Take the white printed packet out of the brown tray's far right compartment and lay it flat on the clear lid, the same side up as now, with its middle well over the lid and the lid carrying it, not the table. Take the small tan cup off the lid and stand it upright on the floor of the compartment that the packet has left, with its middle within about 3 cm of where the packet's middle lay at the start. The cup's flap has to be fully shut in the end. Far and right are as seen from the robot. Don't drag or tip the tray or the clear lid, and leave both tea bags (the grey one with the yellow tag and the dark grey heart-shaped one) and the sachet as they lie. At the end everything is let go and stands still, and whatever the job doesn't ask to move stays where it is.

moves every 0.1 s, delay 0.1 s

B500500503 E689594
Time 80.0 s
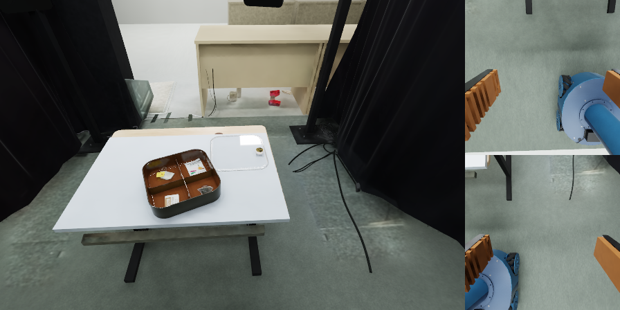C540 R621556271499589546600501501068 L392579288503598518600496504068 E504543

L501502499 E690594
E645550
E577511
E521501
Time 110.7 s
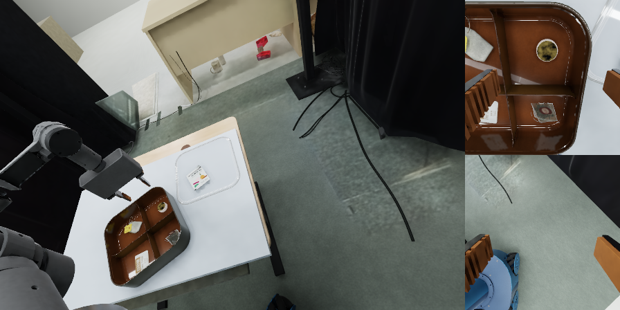C548 R619552198524589540584501447068 L371627334501600500584499555069 E538559

hold
hold
hold
hold
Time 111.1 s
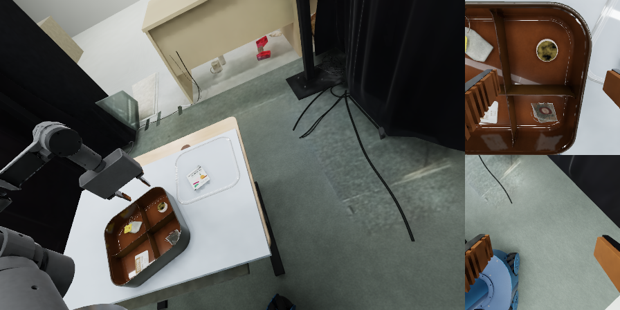C548 R619552198524589540584501447068 L371627334501600500584499555069 E538559

done
